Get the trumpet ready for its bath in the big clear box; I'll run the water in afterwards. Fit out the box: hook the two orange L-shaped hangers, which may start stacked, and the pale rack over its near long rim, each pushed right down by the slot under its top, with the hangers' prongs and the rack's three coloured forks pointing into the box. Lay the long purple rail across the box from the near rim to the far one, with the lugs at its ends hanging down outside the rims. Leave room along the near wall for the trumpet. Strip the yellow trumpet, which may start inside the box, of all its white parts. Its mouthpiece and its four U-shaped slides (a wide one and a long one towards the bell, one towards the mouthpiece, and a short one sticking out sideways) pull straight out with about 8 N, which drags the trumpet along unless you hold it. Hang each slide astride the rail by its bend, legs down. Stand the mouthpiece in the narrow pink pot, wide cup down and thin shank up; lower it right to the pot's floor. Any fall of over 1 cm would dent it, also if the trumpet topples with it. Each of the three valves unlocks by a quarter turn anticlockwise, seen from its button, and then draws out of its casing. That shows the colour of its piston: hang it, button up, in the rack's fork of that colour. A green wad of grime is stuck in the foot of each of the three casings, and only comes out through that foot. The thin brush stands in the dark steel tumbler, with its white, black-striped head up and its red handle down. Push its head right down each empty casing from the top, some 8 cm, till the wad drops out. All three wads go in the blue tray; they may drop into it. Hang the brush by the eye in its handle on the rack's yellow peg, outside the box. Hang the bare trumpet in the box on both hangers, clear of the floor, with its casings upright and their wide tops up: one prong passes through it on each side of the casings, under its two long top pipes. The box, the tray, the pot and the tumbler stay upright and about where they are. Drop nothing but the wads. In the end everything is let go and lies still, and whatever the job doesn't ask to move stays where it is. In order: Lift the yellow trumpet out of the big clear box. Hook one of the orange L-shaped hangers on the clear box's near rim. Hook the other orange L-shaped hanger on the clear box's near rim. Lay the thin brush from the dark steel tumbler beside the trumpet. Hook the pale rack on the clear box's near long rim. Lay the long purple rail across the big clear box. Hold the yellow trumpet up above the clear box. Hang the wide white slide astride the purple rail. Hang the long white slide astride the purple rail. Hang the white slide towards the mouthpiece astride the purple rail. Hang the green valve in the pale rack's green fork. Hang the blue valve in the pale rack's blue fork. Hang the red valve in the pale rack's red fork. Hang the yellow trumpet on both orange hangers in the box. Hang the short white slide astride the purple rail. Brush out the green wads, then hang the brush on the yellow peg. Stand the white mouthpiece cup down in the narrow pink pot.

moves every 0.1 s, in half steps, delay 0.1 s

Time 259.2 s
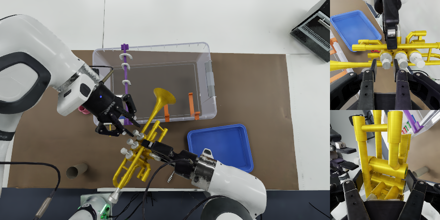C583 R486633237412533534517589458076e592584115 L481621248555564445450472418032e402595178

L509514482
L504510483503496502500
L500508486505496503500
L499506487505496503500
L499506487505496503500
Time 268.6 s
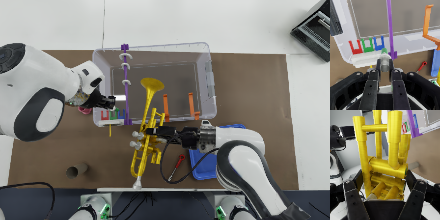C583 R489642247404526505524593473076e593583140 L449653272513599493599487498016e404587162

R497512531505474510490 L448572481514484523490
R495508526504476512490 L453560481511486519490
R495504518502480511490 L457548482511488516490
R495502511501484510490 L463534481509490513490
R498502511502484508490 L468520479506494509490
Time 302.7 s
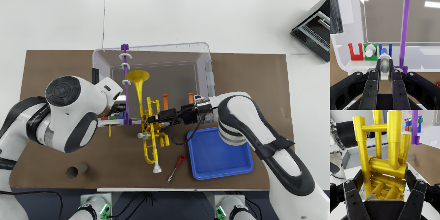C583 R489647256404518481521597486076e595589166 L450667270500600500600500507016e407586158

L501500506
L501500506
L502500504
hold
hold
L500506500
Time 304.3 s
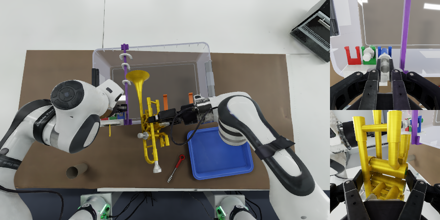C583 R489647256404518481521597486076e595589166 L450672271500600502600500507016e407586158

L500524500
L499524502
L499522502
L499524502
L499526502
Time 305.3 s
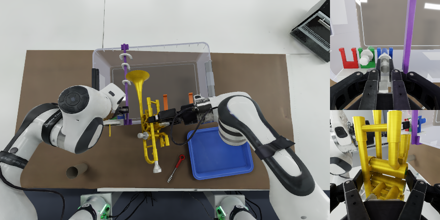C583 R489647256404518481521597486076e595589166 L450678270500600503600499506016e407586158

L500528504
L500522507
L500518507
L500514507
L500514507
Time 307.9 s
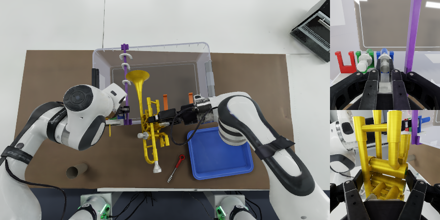C583 R489647256404518481521597486076e595589166 L450682270500600501600500506016e407587160

hold
L500498500501500498514
L500498500501500498513
L500498500501500498513
L501498498501500498506
hold
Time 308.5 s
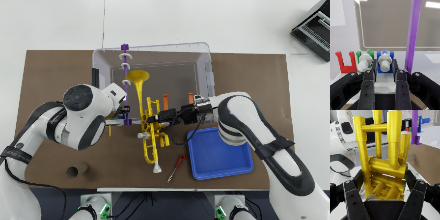C583 R489647256404518481521597486076e595589166 L450681271500600501600500507029e407587160

hold
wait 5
L499470497
L499440497
L504412491503512495500
L509396482505522492500
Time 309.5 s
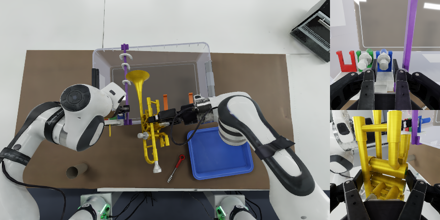C583 R489647256404518481521597486076e595589166 L451678271501600503600498507029e407586159

L516396472509536489500
L516402465511544486500
L517410459513550484500
L515418458514552485500
L512428455515552484500
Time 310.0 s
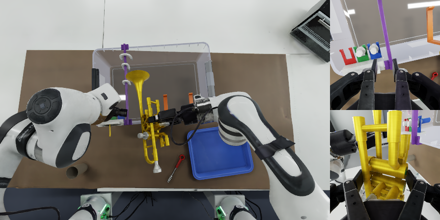C583 R489647256404518481521597486076e595589166 L456659268513599509598489485029e406584149

L510434454515554484500
L510438454515554484500
L512442455515554484500
L515446455515554484500
L519448453516554482500
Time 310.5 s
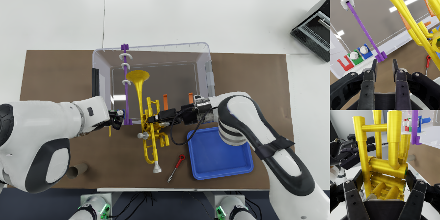C583 R489647256404518481521597486076e595589166 L460645262528595514586481453029e405583138

L523452453516554482500
L523456453515554481500
L526460452515554481500
L528462454515554481500
L532466454516554482500
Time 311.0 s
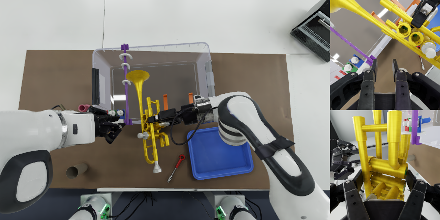C583 R489647256404518481521597486076e595589166 L465636256544589512564479426029e404583132

L536468454516554482500
L538472456516552482500
L536478459514548483500
L531482463511542486500
L525486469510534488500
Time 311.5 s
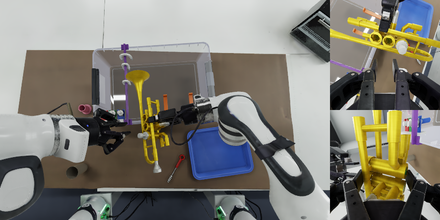C583 R489647256404518481521597485076e595589166 L473629249557582506535482408029e402583130

L522488474507528490500
L518490476505524492500
L517492478505524492500
L516492479505522492500
L516492479505522492500
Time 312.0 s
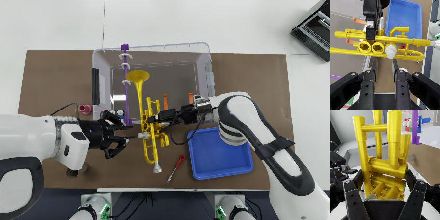C583 R489647256404518481521597485076e595589166 L477628247561579502523485404029e401583130

L514494483503518492500
L509496487500514496500
L505498489499512497500
L503498492499510497500
L502498494499508497500
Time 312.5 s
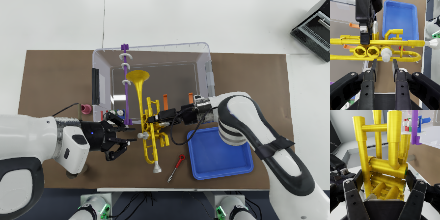C583 R489647256404518481521597485076e595589166 L478627245563578500517486402029e401583130

L502498494499508497500
L502498497499506497500
hold
hold
hold
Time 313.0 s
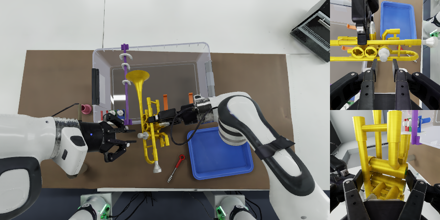C583 R489647256404518481521597485076e595589166 L478627244564577498514486402029e400583131

L502500504
L502500504
L501500506
L501500506
L501500503
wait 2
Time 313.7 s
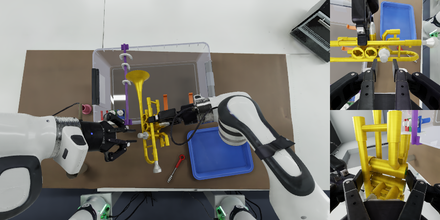C583 R489647256404518481521597485076e595589166 L479627244564577498514486402029e400583131

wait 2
L507512500
L514520500
L521528501
L522528500501500503500
L521528501
L517526504
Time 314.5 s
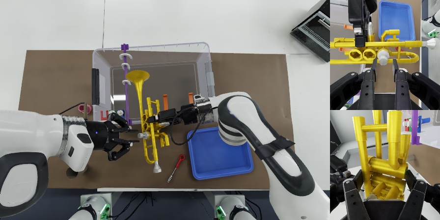C583 R489647256404518481521597485076e595589166 L481629244563577496512484402029e401583133

L516524505504496500500
L514524504504496500500
L515526503504496500500
L512522500504496500500
L509518501504496500500
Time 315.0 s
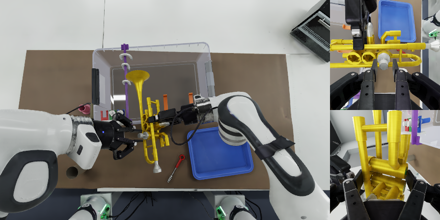C583 R489647256404518481521597485076e595589166 L483632244563578495512484402029e401583134

L506512502504496500500
L503510502504496500500
L502510504
L502508501
L501506498
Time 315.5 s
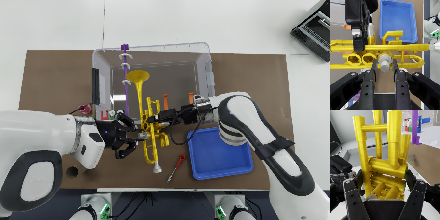C583 R489647256404518481521597485076e595589166 L484633245563578497513485402029e401583134

L499500494
L497498493
L496496495
L496496495
L496496495
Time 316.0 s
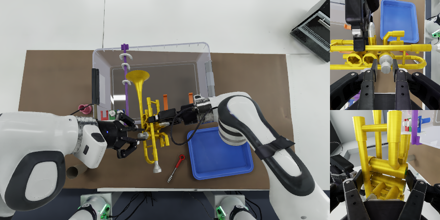C583 R489647256404518481521597485076e595589166 L485634245563578498514486402029e402583134

L496496495
L497498498
hold
hold
L499502502500500500471
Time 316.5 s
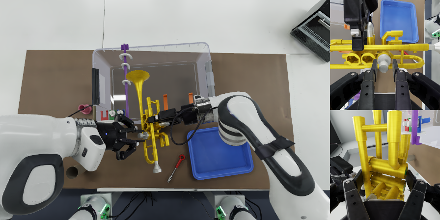C583 R489647256404518481521597485076e595589166 L484634244563578498514487402029e401583132

L499500502500500500471
L499500502500500500472
L499500502500500500484
L499500502500500500484
L499500502500500500484
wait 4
L499500502471466500490
L499500502445434500490
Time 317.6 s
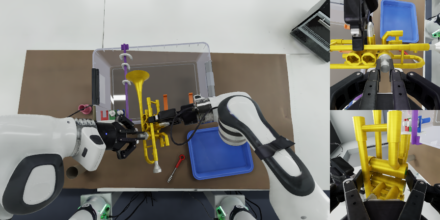C583 R489647256404519481521597485076e595589166 L484634244563578498515486402016e401583132

L499500502422406502490
L500500500414394504490
L500500500409390505490
L500500500407388504490
L499498497407386504490
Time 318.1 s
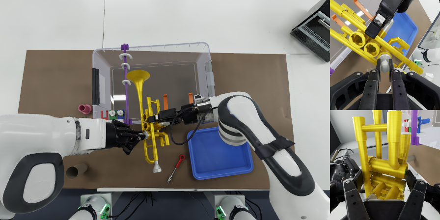C583 R489647257404519481522597486076e595589166 L484634245564577498562447443016e402583132

L499498497406386506490
R498498496 L498498496433420504490
R498498496 L498498496460454503490
R498498496 L498498496480478501490
L498498496489488502490
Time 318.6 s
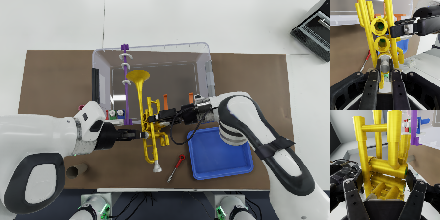C583 R489647257404519481522597486076e595589166 L484634245564577499577437506016e404583132

L492490495492492502490
L484482495493494503490
L479472496494496501490
L475466498
L472462499
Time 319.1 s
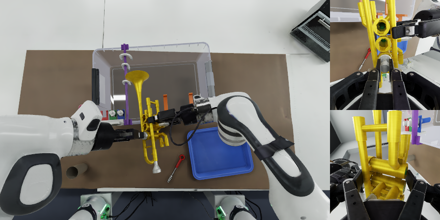C583 R489647256404519481522597486076e595589166 L483633245564577498577437511016e404583131

R503500502 L472460499
R503500502 L472460499
R505500503 L472460499
R503500502 L481470497
R502502504 L482472498
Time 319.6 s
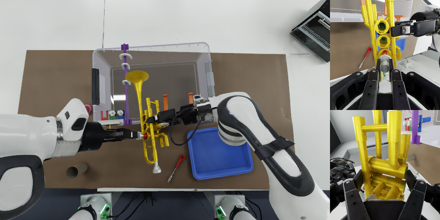C583 R489647256404518480521597485076e595589166 L478627246565576499576436511016e403583130

L483476496497500505490
L483476494497500505490
L484482495497500505490
L484482495496500507490
L483482494496500507490
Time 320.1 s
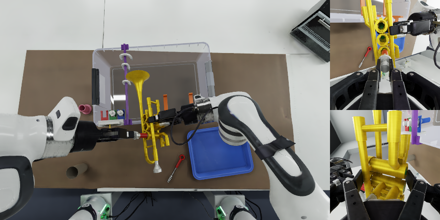C583 R489647256404518481521597485076e595589166 L476624246565576499576435511016e403583130

L482480495496500507490
L479482496496500507490
L483486496496500507490
L486492496496500507490
L489494495496500507490
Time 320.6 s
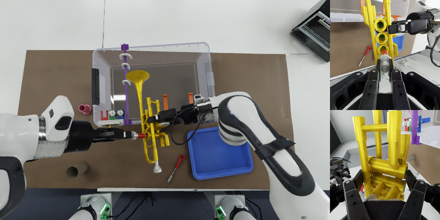C583 R489647256404518481521597485076e595589166 L475622246565576499575435511016e403583130

L489496495496500507490
L491496496497498508490
L491496496497498508490
L492496497498500506490
L495498497
hold
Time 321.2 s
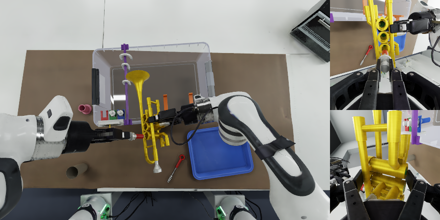C583 R489647256404518481521597485076e595589166 L474621245564577498577437512016e403583130

hold
hold
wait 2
L473498516499498509490
L447494530500498519490
L432488539499496523490
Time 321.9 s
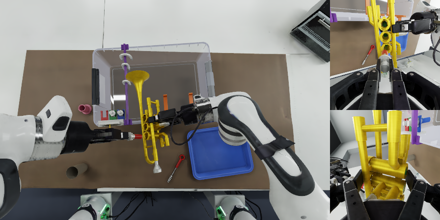C583 R489647256404518481521597485076e595589166 L471621245561579499579440512016e403583130

L427494551502498527490
L428506560500498529490
L438514560499500528490
L443530559499502528490
L446544558499502531490
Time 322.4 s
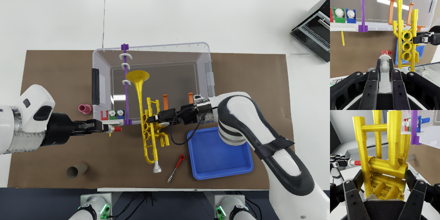C583 R489648256404519481522597485076e595589166 L455622252544590501589456514016e403583134

L453550555500504529490
L459560549500504526490
L462566547501504524490
L466570545502506523490
L471578545505506522490
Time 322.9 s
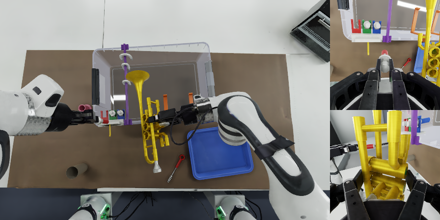C583 R489648256404519481522597485076e595589166 L444631259526597500596474514016e403583141

L472586544505508522490
L475590539506508520490
L476594534505508518490
L477596533506510516490
L479592529505510515490
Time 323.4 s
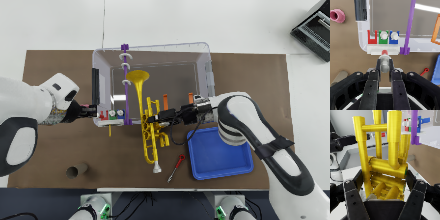C583 R489648256404519481522597485076e595589166 L436645264512599501599488512016e403583146

L488570523505510510490
L493560519505510508490
L494552517505510508490
L494550517503510507490
L496548517504510505490
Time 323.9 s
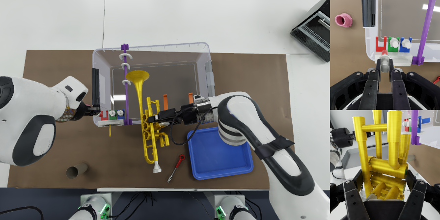C583 R489647256404519481521597486076e595589166 L432656267504600501599495511016e404584148

L498544518505510503490
L501540517505510503490
L502536516503510502490
L503534514503510502490
L502534516503510502490
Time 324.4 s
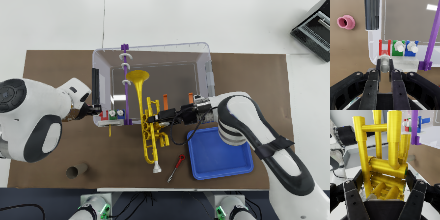C583 R489647256404519481521597486076e595589166 L430661268502600502599498511016e404584149

L502532516503510502490
L506528513503510502490
L507522512504510500490
L509518513504510500490
L509516513503508499490
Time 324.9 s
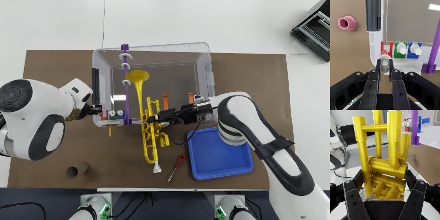C583 R489647256404519481521597486076e595589166 L429663268500600502599500510016e404584149

L508516510503508499490
L508516510503508499490
L508516510503508499490
L506512506
L502506504
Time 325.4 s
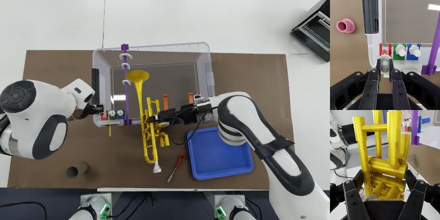C583 R489647256404518481521597486076e595589166 L430665269500600503600499507016e404584150

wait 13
L500502500
L503506499
L503510499
L501514498
L501520498
L501526498
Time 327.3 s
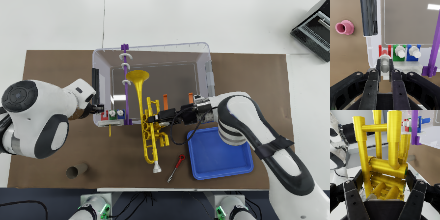C583 R489647256404518481521597485076e595589166 L430666270501600503600499506016e404584150

L501532498
L503532499
L503532499
L503532499
L503534499
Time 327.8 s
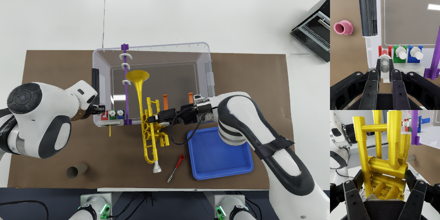C583 R489647256404518481521597485076e595589166 L430669270501600504600499506016e404584150

L503534499
L503534499
L502534501
L502534501
L502534501
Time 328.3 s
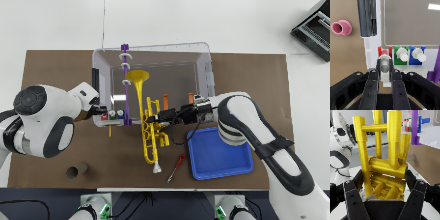C583 R489647256404518481521597485076e595589166 L430672269501600504600499506016e404584150

L503534499
L503534499
L503534499
L503534499
L502534501
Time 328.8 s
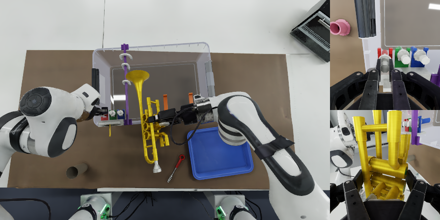C583 R489647256404518481521597485076e595589166 L430676269501600504600499506016e404584151

L502534501
L502534501
L503534499
L503528499
L503522499
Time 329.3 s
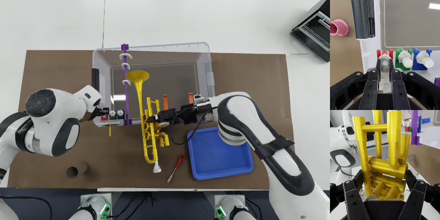C583 R489647256404518481521597485076e595589166 L430679269501600504600499506016e404584152

L502518501
L502514501
L502514501
L502510501
L502506501
